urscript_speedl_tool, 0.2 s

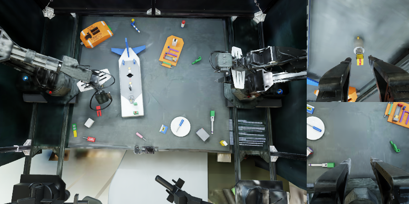R 255 717 237, -47 88 1, 2 1 100, 33. L -274 896 269, -9 98 17, -89 0 -47, 29. Camera 963, 0 98 18, 100 0 0

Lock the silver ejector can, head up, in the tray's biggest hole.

speedl(in_tool([0.001, 0.000, -0.001, 0.00, 0.00, 0.00]), a=5) # right
rq_move(121) # right
speedl(in_tool([0.000, 0.000, 0.002, 0.00, 0.00, 0.00]), a=5) # left
rq_move(152) # left
